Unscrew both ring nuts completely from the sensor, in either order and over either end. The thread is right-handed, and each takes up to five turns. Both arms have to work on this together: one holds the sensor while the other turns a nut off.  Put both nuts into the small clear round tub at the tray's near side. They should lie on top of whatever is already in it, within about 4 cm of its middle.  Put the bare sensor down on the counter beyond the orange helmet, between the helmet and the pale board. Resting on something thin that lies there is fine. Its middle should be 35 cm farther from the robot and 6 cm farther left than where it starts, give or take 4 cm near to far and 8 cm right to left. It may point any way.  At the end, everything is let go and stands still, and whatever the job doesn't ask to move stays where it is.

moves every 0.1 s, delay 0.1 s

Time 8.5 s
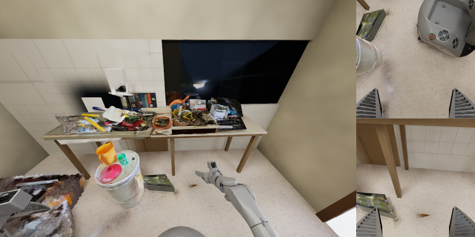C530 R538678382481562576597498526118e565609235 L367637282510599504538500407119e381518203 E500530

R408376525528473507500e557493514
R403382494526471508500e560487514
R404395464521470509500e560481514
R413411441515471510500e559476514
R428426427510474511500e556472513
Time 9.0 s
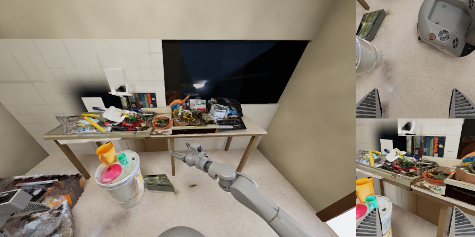C530 R488624373435524572573496568118e591603240 L367637282510599504538500407119e381518203 E500530

R446441421506477511500e551468511
R464453425502480510500e545467509
R478464435499484508500e538468507
R487473447498488507500e530472505
R493480462498493505500e522478504
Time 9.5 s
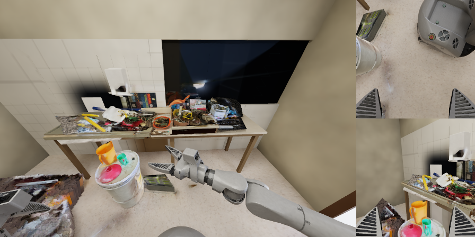C530 R470603339413510549550505587118e610590244 L367637282510599504538500407119e381518203 E500530

R498488479498496503500e513486503
R500494493e506494502
R501498499
hold
hold
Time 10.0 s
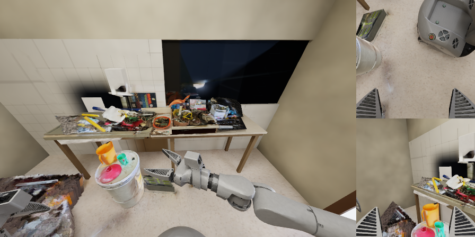C530 R469599332411508544545509589118e615585245 L367637282510599504538500407119e381518203 E500530

hold
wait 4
B505499499
B510498498
B515497497
B518495496
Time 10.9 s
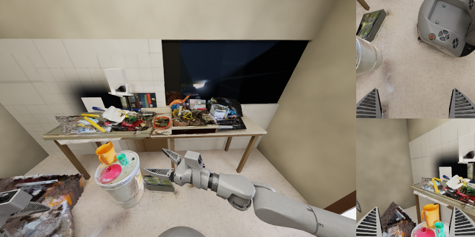C530 R469599332411508544545509589118e616585246 L367637282510599504538500407119e381518204 E500530

B520494496
B521493496
B521493496
B522493496
B522493496
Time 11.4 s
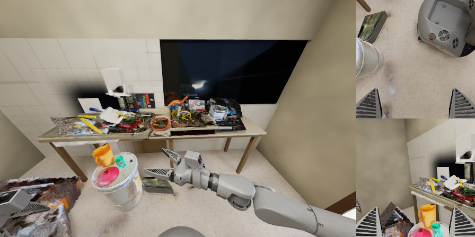C530 R475603332411508545545509589118e621589244 L372641283510599504537500407119e386522204 E500530

B522493497
B522493497
B521493497
B521493496
B521493496
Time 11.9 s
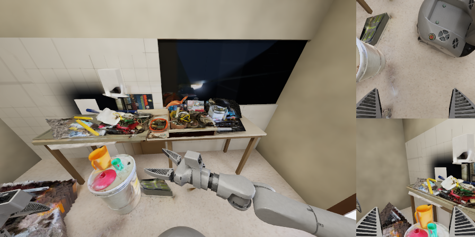C530 R472601329411508544545509589118e618586242 L370639279510599504538500407119e384519201 E500530

B521493496
B521493496
B521493497
B521493497
B521493497
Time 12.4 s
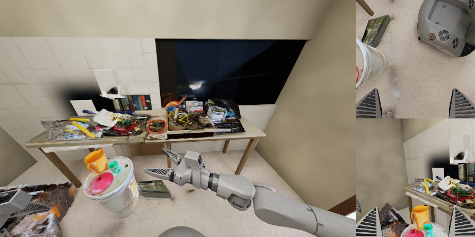C531 R473601329410508544544509589118e621587243 L372639278510599504538500408119e386520200 E500530

B522494496
B522494496
B522494496
B522493496
B521493496
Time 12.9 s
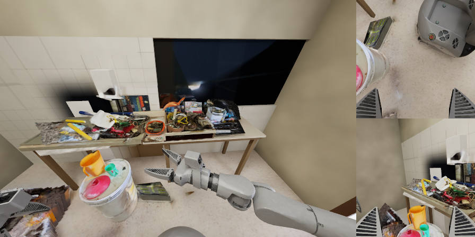C531 R475596329411508545546509588118e621582240 L373635280511599504536500407119e386515202 E500530

B521493496
B521493497
B521493497
B521493497
B522493496
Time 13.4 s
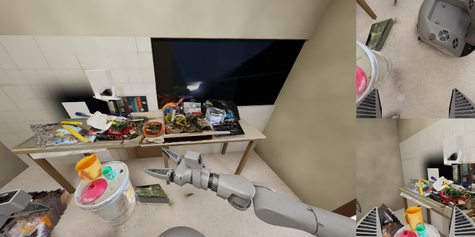C530 R471595332410508544544509589118e618580246 L370633282510599504538500407119e384513203 E500530

B522493496
B522493496
B522493496
B521493496
B521493496
